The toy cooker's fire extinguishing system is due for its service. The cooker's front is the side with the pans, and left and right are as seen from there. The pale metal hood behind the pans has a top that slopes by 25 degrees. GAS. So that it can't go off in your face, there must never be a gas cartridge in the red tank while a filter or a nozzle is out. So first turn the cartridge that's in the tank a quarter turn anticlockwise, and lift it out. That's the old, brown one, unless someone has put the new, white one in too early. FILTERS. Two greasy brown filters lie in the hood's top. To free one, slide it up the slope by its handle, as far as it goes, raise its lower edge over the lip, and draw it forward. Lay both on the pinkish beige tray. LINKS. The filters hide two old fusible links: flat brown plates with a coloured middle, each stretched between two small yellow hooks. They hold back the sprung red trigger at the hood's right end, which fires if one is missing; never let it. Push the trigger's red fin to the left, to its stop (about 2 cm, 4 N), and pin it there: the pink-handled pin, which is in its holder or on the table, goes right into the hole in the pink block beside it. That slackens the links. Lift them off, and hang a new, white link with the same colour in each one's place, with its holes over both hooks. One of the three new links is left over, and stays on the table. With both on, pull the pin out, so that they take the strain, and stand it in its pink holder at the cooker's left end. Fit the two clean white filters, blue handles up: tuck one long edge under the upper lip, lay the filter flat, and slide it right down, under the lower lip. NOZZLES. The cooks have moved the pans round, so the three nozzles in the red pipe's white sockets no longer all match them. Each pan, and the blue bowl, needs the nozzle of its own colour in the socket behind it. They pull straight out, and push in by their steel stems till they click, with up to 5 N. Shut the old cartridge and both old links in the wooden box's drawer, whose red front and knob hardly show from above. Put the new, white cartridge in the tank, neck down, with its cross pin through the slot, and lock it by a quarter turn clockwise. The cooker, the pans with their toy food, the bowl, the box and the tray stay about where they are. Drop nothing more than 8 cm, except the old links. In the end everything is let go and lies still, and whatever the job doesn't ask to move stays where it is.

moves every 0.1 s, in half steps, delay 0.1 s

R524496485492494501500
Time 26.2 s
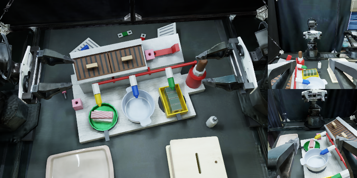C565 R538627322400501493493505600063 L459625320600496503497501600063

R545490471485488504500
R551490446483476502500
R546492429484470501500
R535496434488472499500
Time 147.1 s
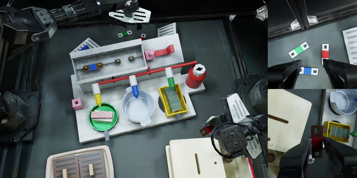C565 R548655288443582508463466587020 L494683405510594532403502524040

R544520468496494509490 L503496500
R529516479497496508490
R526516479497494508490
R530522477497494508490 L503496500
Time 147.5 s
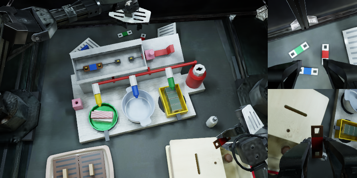C565 R556658282441581502460469586020 L494683405510594532403502524040

R536524469496492509490
R525520477497494508490
R515520486498496506490
R509522492 L503496500
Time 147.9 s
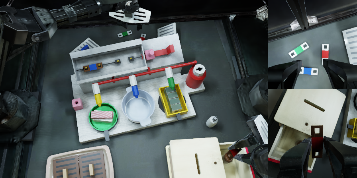C565 R564661275440580494456473586020 L494683405510594532403502525040

R506520492501498506490
R501518496501498506490
R497516500
R493512502501500506490
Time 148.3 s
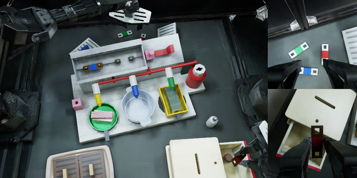C565 R567664271440579491454475585020 L494683405510594533403502525040

R493512502
R492512504
R493512502504500505490
R492510504501500506490
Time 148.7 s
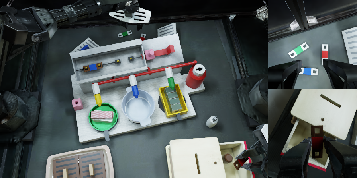C565 R569666269440579489453476585020 L494683405510594533403502525040

R488506509
R483504512504502505490
R482502514504504505490
R483502512504504505490
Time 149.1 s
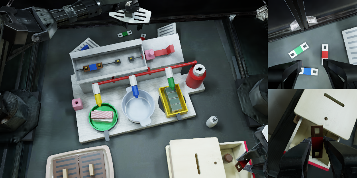C565 R570666269440579488452476584020 L494683405510594533403502525040

R483500512504504505490
R480502513504504505490
R480502513504504505490
R480500513504504505490
R480502513504504505490
R482502514504504505490
R480502513504504505490
R482504514504504505490
R482502514504504505490
R484506511504502505490
R487512508
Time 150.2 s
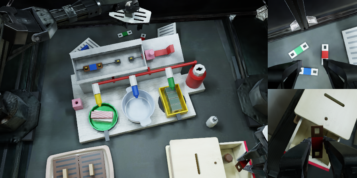C565 R570666268440579488452477585020 L494683405510594533403502525040

R488516506502500507490
R488516506
R488516506501500506490
R487514508
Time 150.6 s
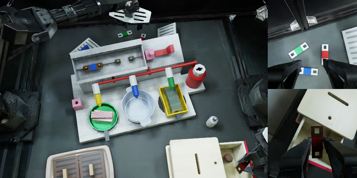C565 R571669267439578486451477584020 L494683405510594533403502525040

R486510509
R483506510504500505490
R482504511
R482504514505502504490
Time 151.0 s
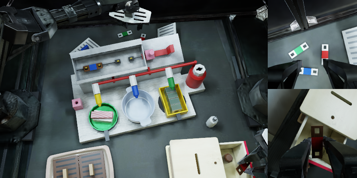C565 R571669267440578485450478584020 L494683405510594533403502525040

R482502514504504505490
R481504515504504505490
R481502515505502504490
R482502514505502504490
R480502513504504505490
R480502513504504505490
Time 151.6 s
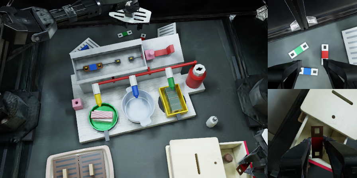C565 R572670267440579485450478584020 L494683405511594533403502525040

R480500513504504505490
R479502514504504505490
R480502513504504505490
R479502514504504505490
R479502514504504505490
R481516518504504505490
R485542524502502507490
R487550528504500505490
R486536522504500505490
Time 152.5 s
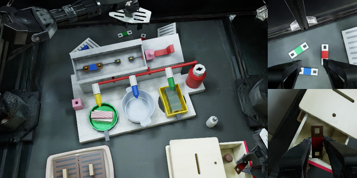C565 R572675268439578484450478584020 L494683405511594533403502525040

R485516516504502505490
R484506515504502505490
R485504514505502504490
R483504512505502504490
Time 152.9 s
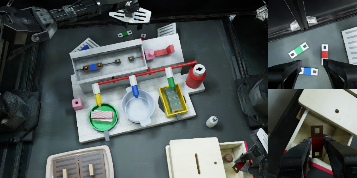C565 R572676268439578484449478583020 L494683405511594533403502525040

R484504515505502504490
R484504515505502504490
R482502514504502505490
R484504515505502504490
R483504512505502504490
R482502514504502505490
R482502514504504505490
R483502512504502505490
R484502515505502504490
R485502514505502504514 L514514501
R484504515505504504509 L527528501
R483502512504502505506 L541550499502502501500
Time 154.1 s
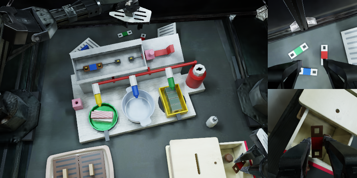C565 R572676268439578484449478583029 L496682405512593534403503525040

R483502512504502505500 L548572493
R483502512504502505500 L539576495
R485504514505504504500 L530568497
R485476514505502504500 L517560500
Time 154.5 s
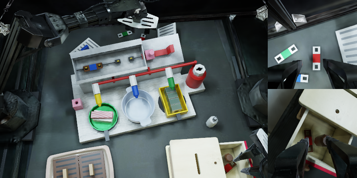C565 R572676269439578484449477583029 L503693405511593534404502526040

R483448512 L510552500
R481452508501504506500 L507544498
R482472504498504506500 L504542498
R481488505499504504500 L502540497
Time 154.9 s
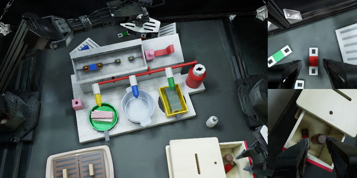C565 R572671270439578485449476583029 L504696405512593534403503526040

R482490504 L498542496
R481492505 L498540496
R481492505501502506500 L496542495
R481492505501502506500 L495536494498500503460
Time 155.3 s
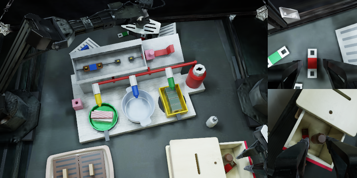C565 R572671270440578485449477583029 L505699405513593535404503526040

R479490504501504506500 L493534492496500505460
R479492504501504506500 L492530494496500505475
R480492503501502506500 L493532492496500505495
R481492505501502506500 L495528494
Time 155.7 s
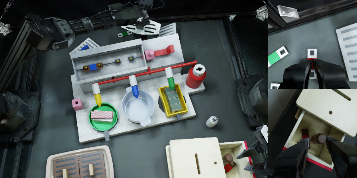C565 R572671270440578485449477583029 L505699405513593535404503526000

R481492505501502506500 L492528494
R481492505501502506500 L495528494
R481492505501504506500 L494528495
R481494505501502506500 L495528494
R481494505501502506500 L493528492
R481494505501502506500 L492528494
R481494505502502507500 L496522495
R481492505501502506500 L496520495
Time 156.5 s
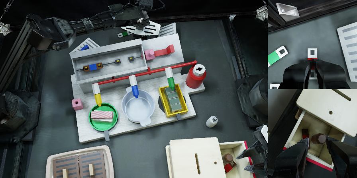C565 R572671269440578485449477583029 L504700405512593534404503526000

R481492505501502506500 L495504496
R481492505501504506500 L494488498
R480494507501504506500 L494472498
R481494505 L493462500
R481494505 L498432503504508501500
